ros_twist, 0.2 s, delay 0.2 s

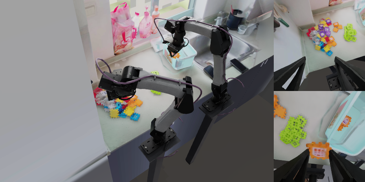R 377 -192 177, 11 -3 -99, 23 -97 6, 47. L 219 328 297, 58 -18 -79, -30 -95 0, 72. Camera -376 655 1093, 52 -38 -76, -58 -81 1

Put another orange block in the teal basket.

right_twist: {linear: {x: 0.035, y: -0.127, z: 0.007}, angular: {x: 0.05, y: 0.03, z: -0.41}}
right_gripper: {position: 0.003}
left_twist: {linear: {x: 0.000, y: 0.000, z: 0.000}, angular: {x: 0.00, y: 0.00, z: 0.00}}
left_gripper: {position: 0.072}
